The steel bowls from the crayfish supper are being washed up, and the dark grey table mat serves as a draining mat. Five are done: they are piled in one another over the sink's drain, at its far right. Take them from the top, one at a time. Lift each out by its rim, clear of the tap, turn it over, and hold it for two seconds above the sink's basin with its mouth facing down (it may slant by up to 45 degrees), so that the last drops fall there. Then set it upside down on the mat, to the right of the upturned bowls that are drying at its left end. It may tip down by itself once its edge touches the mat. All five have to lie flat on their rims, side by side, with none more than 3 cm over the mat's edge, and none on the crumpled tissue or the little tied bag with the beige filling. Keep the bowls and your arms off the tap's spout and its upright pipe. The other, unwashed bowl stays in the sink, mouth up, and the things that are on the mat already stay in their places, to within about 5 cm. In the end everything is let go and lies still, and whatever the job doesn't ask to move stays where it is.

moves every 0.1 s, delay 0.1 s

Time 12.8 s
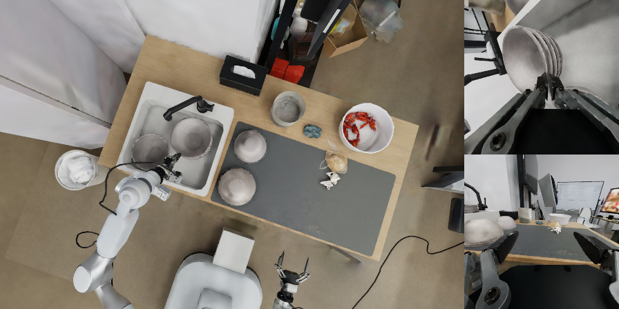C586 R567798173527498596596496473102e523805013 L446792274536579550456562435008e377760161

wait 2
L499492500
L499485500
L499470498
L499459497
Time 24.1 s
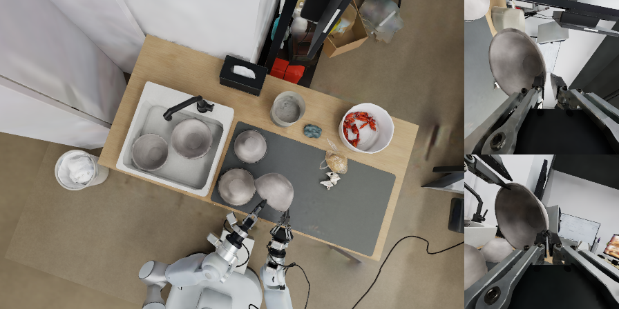C586 R554776219517470594591469473007e562821062 L532759228560500580491401507016e417812141

hold
L495501494
L491501488
L481503487503502506500
L475504488506505511500e465494490
R509499501499501497495e512496502 L466507500512508521500e447480497
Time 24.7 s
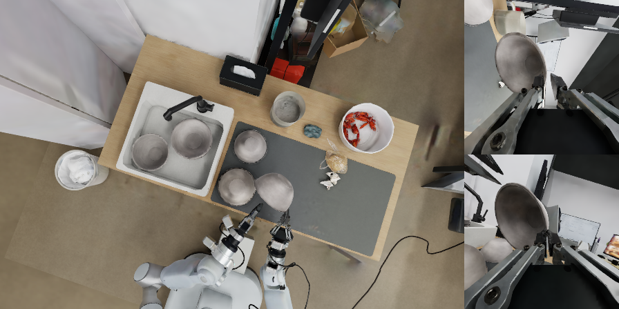C586 R554776219517470594591470473007e563821063 L527760224562501578496400504016e409810140

R517499503498503495495e517494503 L463511510516512529500
R534499507497506490495 L458512520518512532500
R545500509496508487495 L459509522519512531500
R561501511494510483495 L460511522519513531500
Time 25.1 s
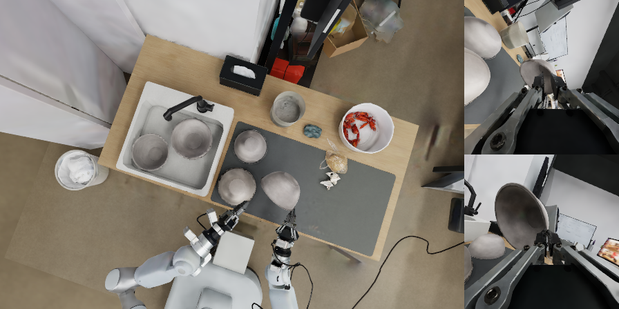C586 R562776221519471594587460470007e569818064 L513765226573512567534408479016e386796141

R566501513493511482495 L459511523519514530500
R572498514493512481495 L459512525520514530500e469456503
R571497514492511481495 L459513526520514530500e476457504
R572496513491511480495 L461513525519514529500
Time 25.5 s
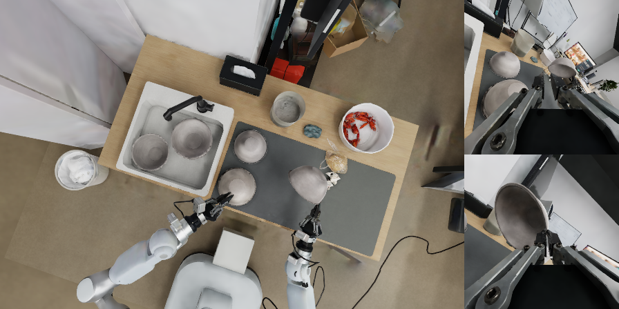C586 R589776226526474593569437464007e581812067 L498769234579527556559441445016e370777143

R572496512491511480495e525481511 L460513526519514529500
R572499512491511481495e522482512 L461513525518515529500
R573503512490511482495 L460512526518514529500e490453510
R573507512488511482495 L459513526519514530500
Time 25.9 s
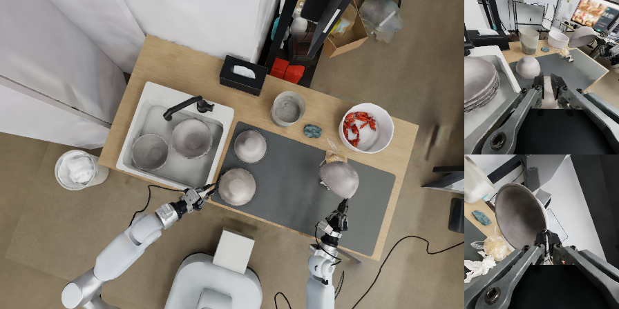C586 R617775231533478592543417465007e592803071 L484774243576544548558487420016e365762146

R571510513488511483495 L461513525519514529500
R570516513487510484495 L462511525518514529500
R570520512486509484495 L461511525518514529500
R567522510487508485495 L462510524518515529500
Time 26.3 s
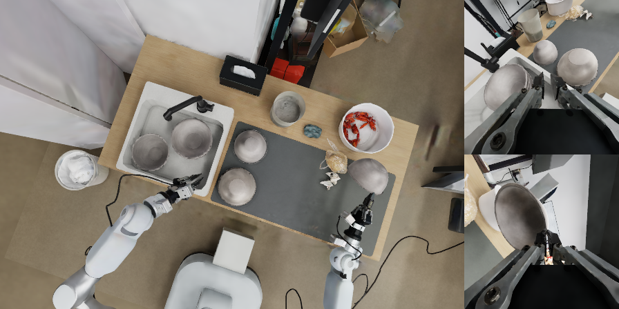C586 R644779235540484590516404476007e600794077 L468779252563561548535532412016e365752149

R564524510487508486495 L463512523518515530500
R550525508489506490495 L464511522516516529500
R538523505492505494495 L465511520514518528500
R518522503496502497495 L467510520511518524500
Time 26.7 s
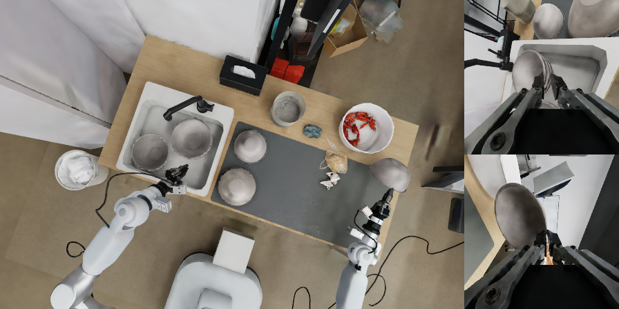C586 R667787238546491588498400491007e604788085 L453784261546572552493561421016e366747152

R505520501 L471509517508517521500
R501518500 L479507513505512515500
R500516500 L486504510503509510500
R500512499 L493502505501505505500
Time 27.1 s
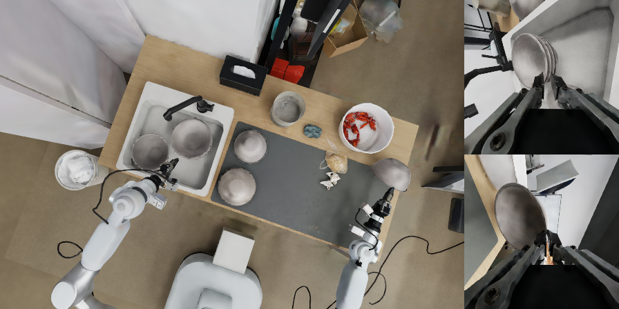C586 R670793239547492588496400493007e603788088 L443787267537578551459563434016e367745154

R500507499 L496501503
R500504500
R500503500
R500503500
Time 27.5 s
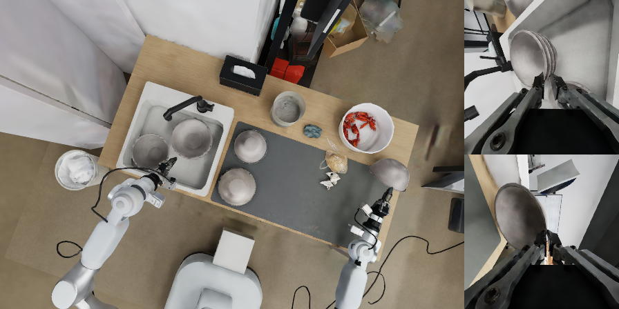C586 R670794239547492588496400493007e603789088 L442787268536579550456562435016e368744155

R499502500
hold
hold
hold
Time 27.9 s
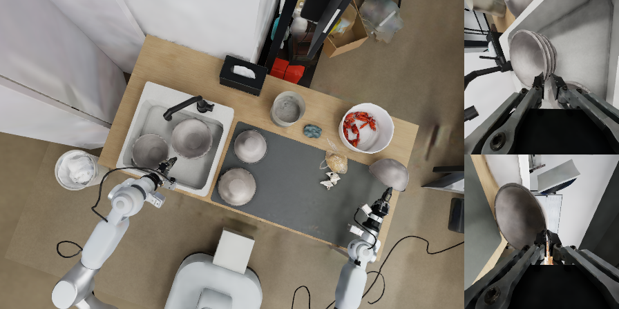C586 R669795239547492588496400493007e603789088 L442788268536579550456562435016e368744155

hold
R499498497498500501540 L503506503
R497495494496500502540 L505511506
R496496489492500504540 L506517508
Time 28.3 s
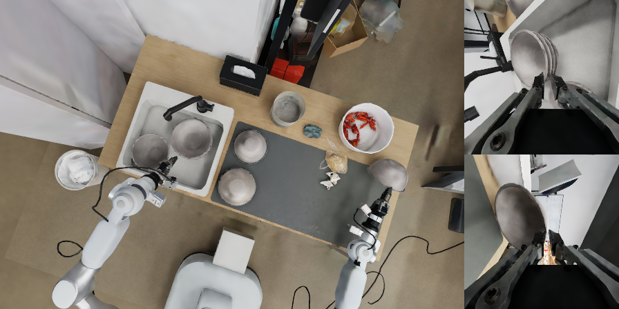C586 R669795238547495588497400495023e603789086 L443788269536578551456562435016e369745156

R494501486489500506540 L505520508
R492505486489500507540 L504518507
R491507488489500507540 L503515506
R494512493488500507529 L501508504
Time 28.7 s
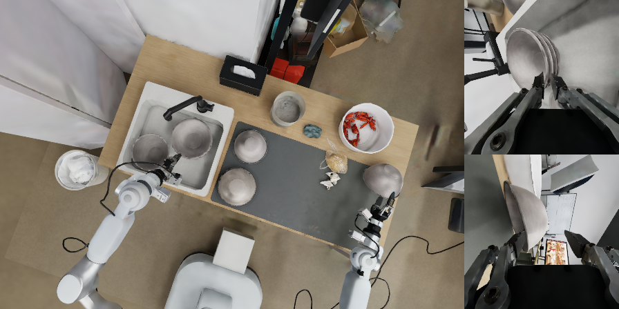C586 R667798233547512587506401511079e607785080 L445794272536578551456562435016e371746158

R497513496488500506516 L500504501
R499517500488500506506 L499502500
R501519501488500507500 L499502499
R502525500488500507500 L499502499
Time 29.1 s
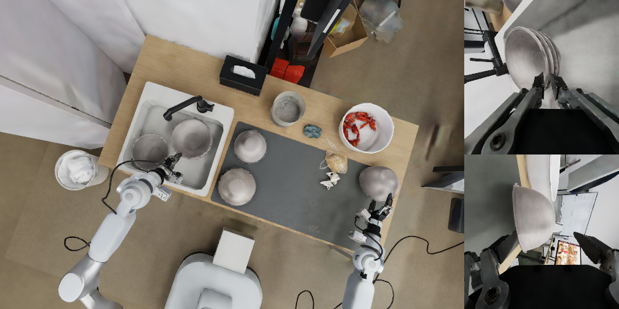C586 R665805231545532583515405528102e609782081 L446795273536578550456562435016e372747159

R500529499488500507500
R500525501487500507500
R501517503488500507500
R500499497494501504500
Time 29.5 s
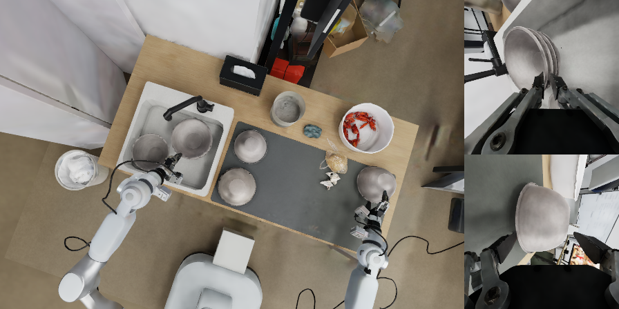C586 R665816231541551576524414545102e609779086 L446796273536579550456562435016e372747159

R497492489
R491487482
R488484478
R488483479
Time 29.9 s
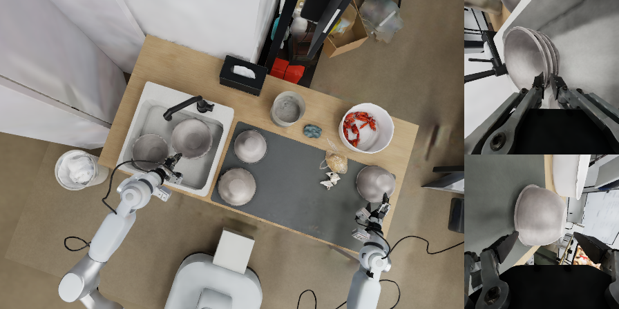C586 R663813226541554573527416547102e611777083 L446796273536579550456562435016e372747159

R488485481
R490490485
R493492488
R496496493
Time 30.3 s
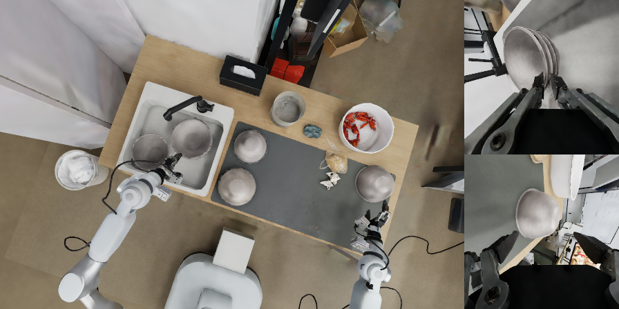C586 R659807219541554574526416547102e613775076 L446796273536579550456562435016e371747159

R499499497
hold
R500501498
R500501498
R500501498
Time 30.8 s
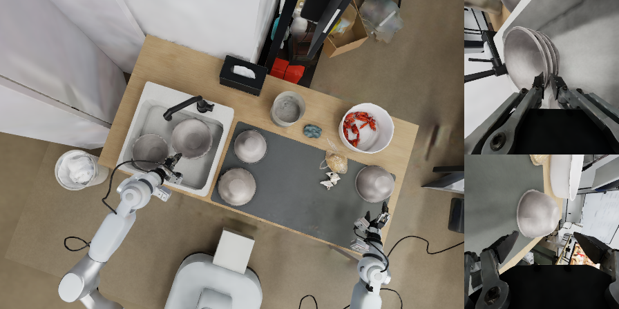C586 R659807218541554574526416547102e614775074 L446796273536579550456562435016e371747159

hold
hold
hold
L500500500500500499484
L500500500500500499484
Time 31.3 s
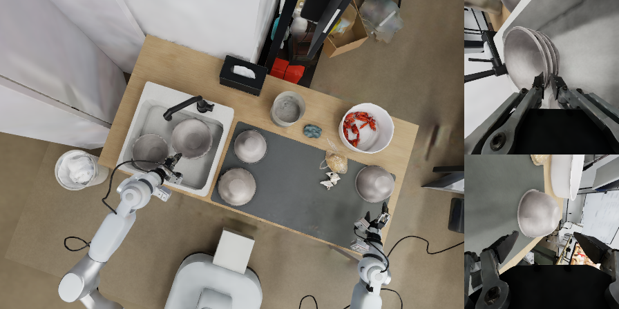C586 R659807218540554574526416548102e614774074 L446796273536578550456562435013e371747159

L501500500500500500490
L501500500500500500494
L501500500500500500494
L501500500500500500494
L501493500
L501486500
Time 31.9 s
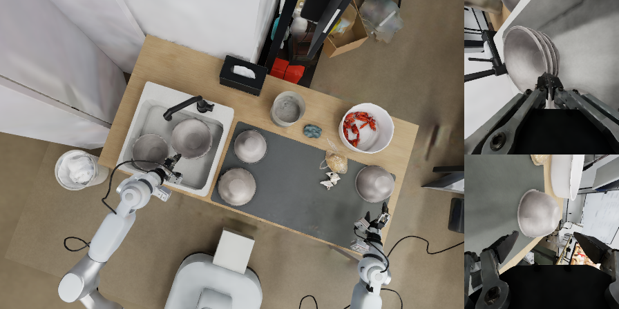C586 R659807218540554574526416548102e614774074 L445796273536579550456562435007e371747159

L501472499500499499494
L501461498
L506459489498488489494
L510463481495477480494
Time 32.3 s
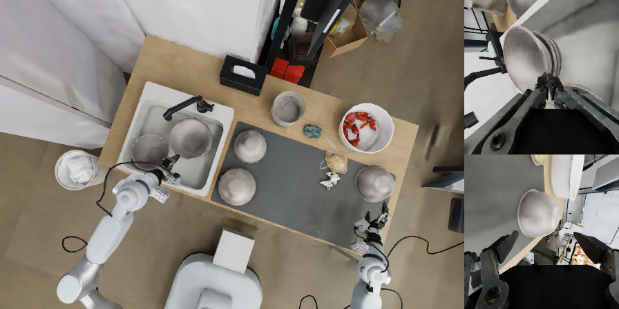C586 R659807218540554574526416548102e614774074 L446786271536579550461562431007e371745158

L511476478495475475494
L514486479497476472494
L510494480498478471494
L510495480499480469494
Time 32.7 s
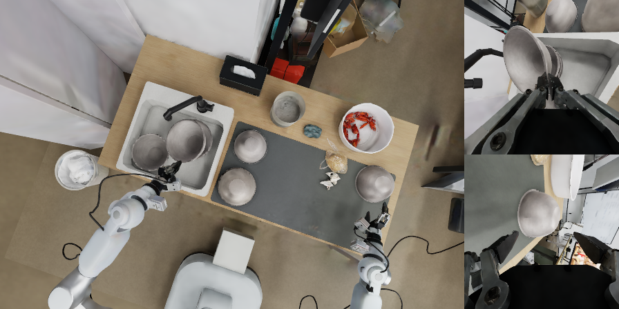C586 R659807218540554574526416548102e614774074 L450776264545566560513562422007e364746149

L507495482498482468494
L506495482496484467494
L505492485496487466494
L503491487495488465494
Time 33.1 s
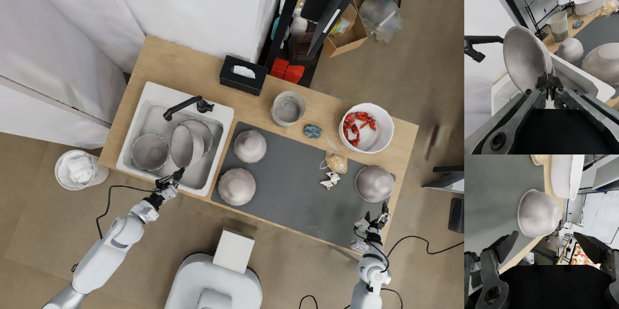C586 R659807218540554574526416548102e614774074 L453772257556543571559539429007e355745135

L500491489493490464494
L499491490493492464494
L495493492492495464494
L494494492491497464494
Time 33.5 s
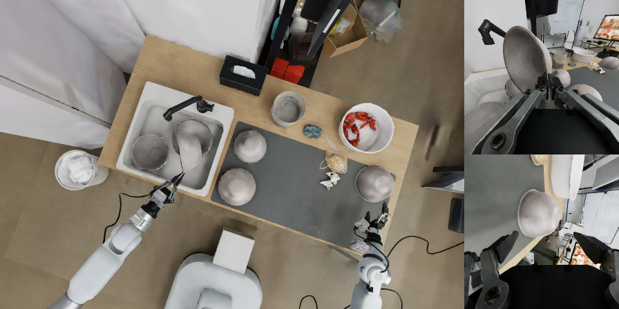C586 R659807218540554574526416548102e614774074 L454767253563517576577494437007e352740127

L489494496491499464494
L488494498490500464494
L485497501490502464494
L486498501490505464494
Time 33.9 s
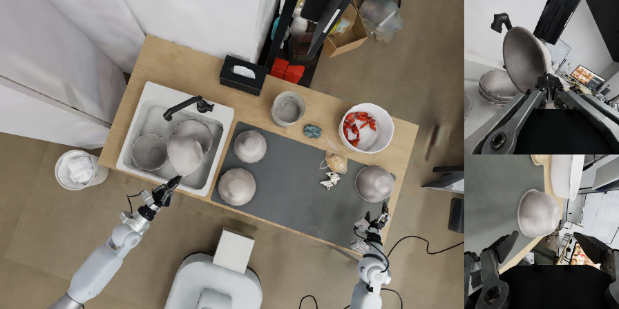C586 R659807218540554574526416548102e614774074 L452762250566491575560446441007e351739126

L483503505489508465494
L482504506490509465494
L480506509490511466494e509541511
L482509509490514467494e513549510
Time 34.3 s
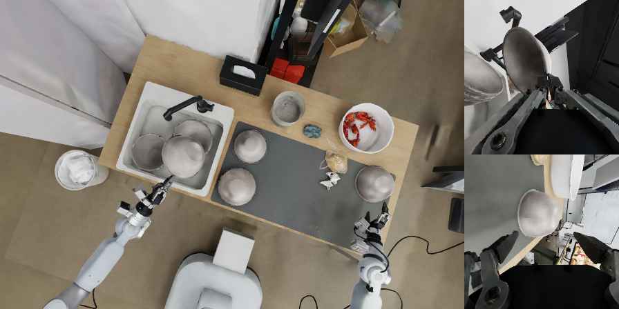C586 R659807218540554574526416548102e614774074 L447761251565467568514417446007e354748130

L478508512492512469494
L481509512493512473494
L487508511495510481494
L489504510497507487494
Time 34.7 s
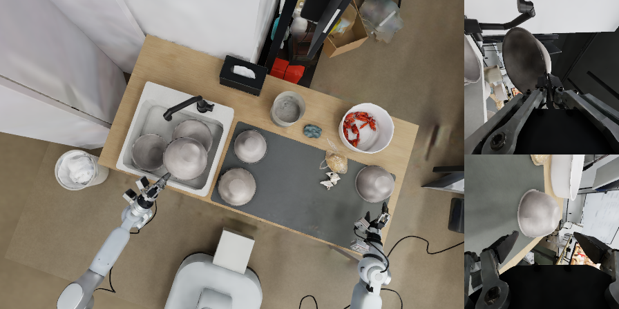C586 R659807218540554574526416548102e614774074 L442764253561449560469414459007e360765135

L493500506499503493494e508516502
L496499504e503509499
L498499501
hold
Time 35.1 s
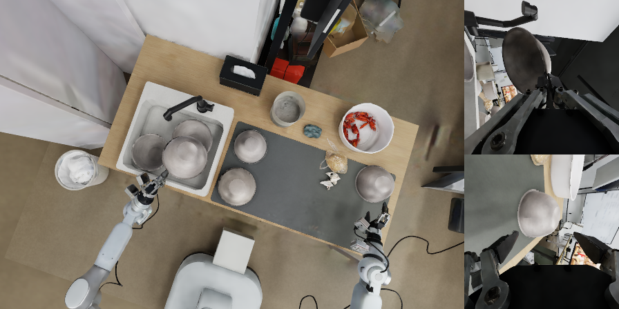C586 R659807218540554574526416548102e614774074 L440765255559444559459417462007e363771136

hold
hold
hold
hold
hold
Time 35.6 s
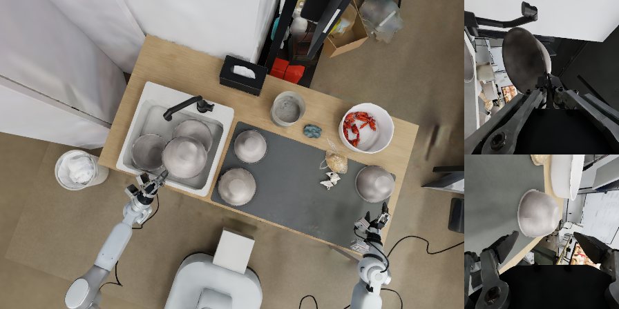C586 R659807218540554574526416548102e614774074 L440765255559444559459417462007e363771136

hold
hold
hold
hold
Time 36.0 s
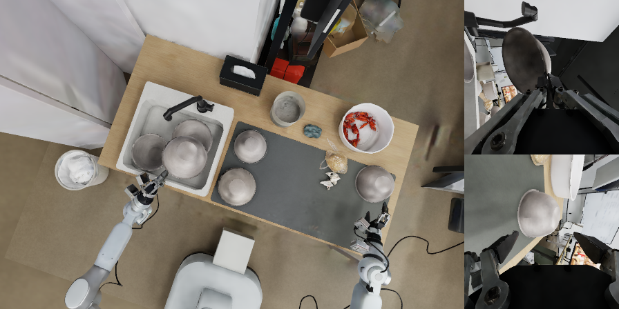C586 R659807218540554574526416548102e614774074 L440765255559444559459417462007e363771136

hold
hold
hold
hold
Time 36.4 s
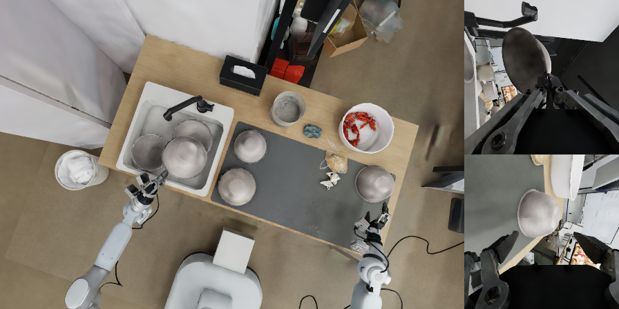C586 R659807218540554574526416548102e614774074 L440765255559444559459417462007e363771136

hold
hold
hold
hold
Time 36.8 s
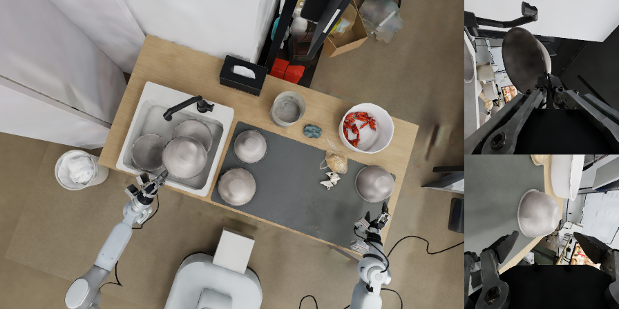C586 R659807218540554574526416548102e614774074 L440765255559444559459417462007e363771136

hold
hold
hold
hold
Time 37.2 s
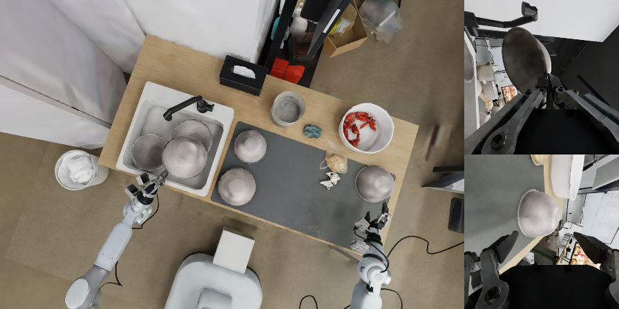C586 R659807218540554574526416548102e614774074 L440765255559444559459417462007e363771136

hold
R492498499502500501460 L508500498498500501494
R484496498505501502460 L516499496497500503494
R469492496510501504460 L532496490495501504494
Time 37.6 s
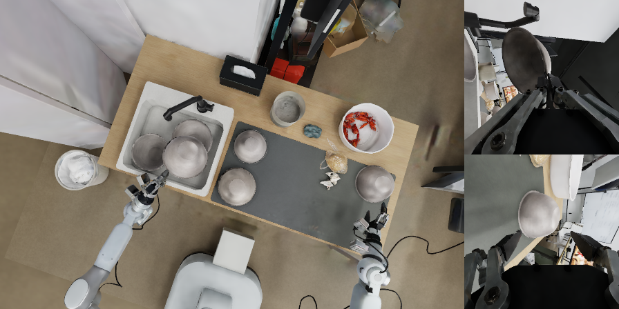C586 R657806218540553574528415546082e613775072 L442765255559446560461416463007e362770136

R457490494514502506460 L543495487492501506494
R443487491518501509470 L558493480489502507494e493495489
R434486490520500512483 L566492477488502508494e496501491
R431485489520499513495 L569489474488502507494
